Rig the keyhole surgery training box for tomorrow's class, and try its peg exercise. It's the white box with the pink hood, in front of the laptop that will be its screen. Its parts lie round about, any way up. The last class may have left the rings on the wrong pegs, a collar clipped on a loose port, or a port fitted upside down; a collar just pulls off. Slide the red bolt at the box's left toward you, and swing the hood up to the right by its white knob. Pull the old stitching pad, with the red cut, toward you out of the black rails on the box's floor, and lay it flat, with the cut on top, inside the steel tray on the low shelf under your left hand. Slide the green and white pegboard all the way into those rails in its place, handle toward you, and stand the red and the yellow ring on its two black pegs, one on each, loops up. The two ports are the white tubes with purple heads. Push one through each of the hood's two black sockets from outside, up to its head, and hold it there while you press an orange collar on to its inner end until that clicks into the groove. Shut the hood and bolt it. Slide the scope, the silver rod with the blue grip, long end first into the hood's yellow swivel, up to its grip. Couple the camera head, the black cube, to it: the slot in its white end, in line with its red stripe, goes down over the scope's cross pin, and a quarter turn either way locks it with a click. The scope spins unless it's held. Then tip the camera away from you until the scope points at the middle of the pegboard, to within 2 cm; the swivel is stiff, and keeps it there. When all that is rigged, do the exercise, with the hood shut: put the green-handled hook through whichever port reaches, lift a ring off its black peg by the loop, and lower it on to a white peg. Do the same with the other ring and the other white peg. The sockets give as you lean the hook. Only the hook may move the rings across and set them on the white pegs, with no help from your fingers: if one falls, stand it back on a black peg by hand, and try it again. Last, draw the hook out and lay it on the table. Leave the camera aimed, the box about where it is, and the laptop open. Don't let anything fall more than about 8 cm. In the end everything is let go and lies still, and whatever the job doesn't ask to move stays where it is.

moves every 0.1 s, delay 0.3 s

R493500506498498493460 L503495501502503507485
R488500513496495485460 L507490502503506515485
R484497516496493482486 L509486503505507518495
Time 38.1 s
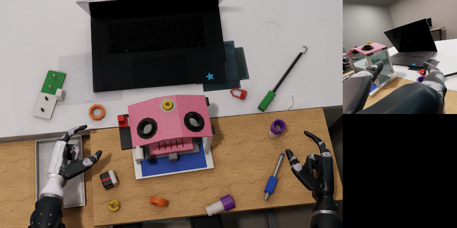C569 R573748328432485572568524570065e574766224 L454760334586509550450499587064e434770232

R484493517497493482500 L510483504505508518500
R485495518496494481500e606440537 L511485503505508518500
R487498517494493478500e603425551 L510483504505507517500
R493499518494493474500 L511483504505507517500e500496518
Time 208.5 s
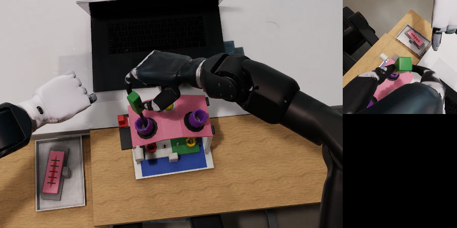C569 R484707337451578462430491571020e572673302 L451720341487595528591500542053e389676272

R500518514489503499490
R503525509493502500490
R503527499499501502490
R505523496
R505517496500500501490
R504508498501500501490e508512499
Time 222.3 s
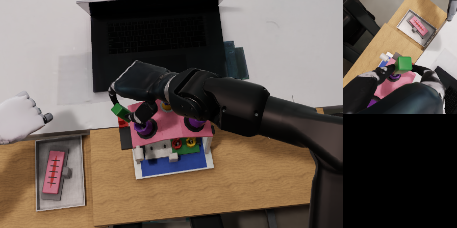C569 R477710333467591474433497574020e564663301 L427727333488595529591499542054e379674257

R497500498
R498499499
hold
hold
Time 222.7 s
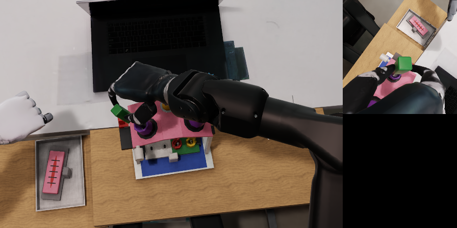C569 R477710332467591474434497575020e564663301 L427727333488595529591499542054e379674257

R496493499
R494487499
R493482498
R492479498
R492479498
R492479498
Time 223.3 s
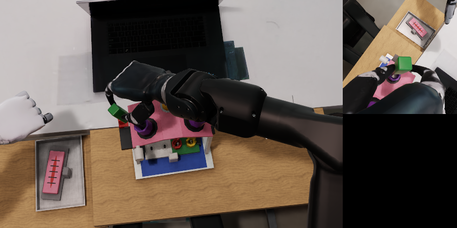C569 R476708332466590474434497575020e563662301 L427727333488595529591499542054e379674257

R493479498
R492479497
R491475497
R490472497
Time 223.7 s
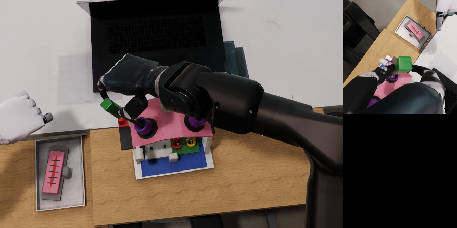C569 R473701332466590474434497575020e560658300 L427727333488595529591499542054e379674257

R488466497
R487463496
R487463496
R487466497
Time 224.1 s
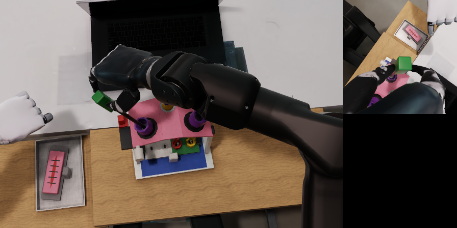C569 R470692332466590474435498576020e556653298 L427727333488595529591499542054e379674257

R506478494506499499490
R525488491511499499490
R526494495509500499490
R532497499509502499490
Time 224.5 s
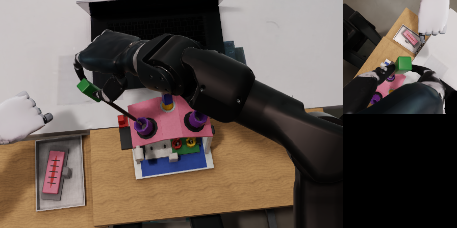C569 R466680330466591474434497575020e552647295 L427727333488595529591499542054e379674257

R536501496512502498490
R539503492512501498490e540486484
R541504496513502499490e539487483
R542506498513502498490
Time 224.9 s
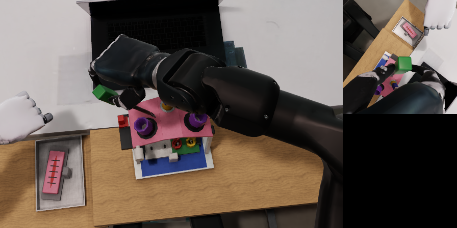C569 R475678327468594486433488574020e563643292 L427727333488595529591499542054e379674257

R541509497512501497490
R538514500511500498490
R536519503511499498490
R535523504510499497490e527504490
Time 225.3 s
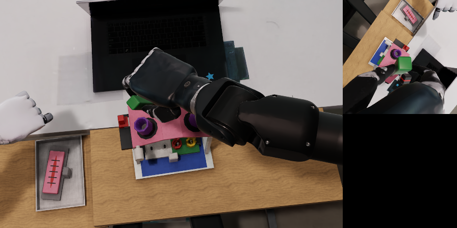C569 R490681325470595503434477571020e577640287 L427727333488595529591499542054e379674257

R526518503506500498490e517499491
R521520502506500497490
R520525501509498497490
R523532500509497497490
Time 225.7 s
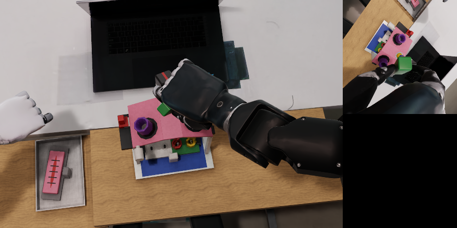C569 R502688326472595517431468565020e587642284 L427727333488595529591499542054e379674257

R520528500505499498490
R518528499505499498490
R517531498509498497490
R520537498506495496490
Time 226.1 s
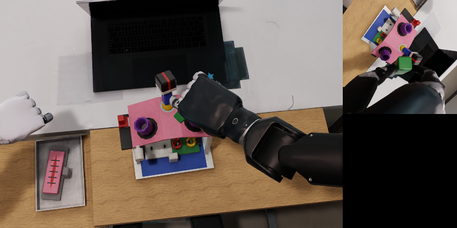C569 R509696326475593528428462558020e592644283 L427727333488595529591499542054e379674257

R514526498505501497490e427442493
R508514499503503499490e417436493
R513509501512500493490
R515515500510491491490
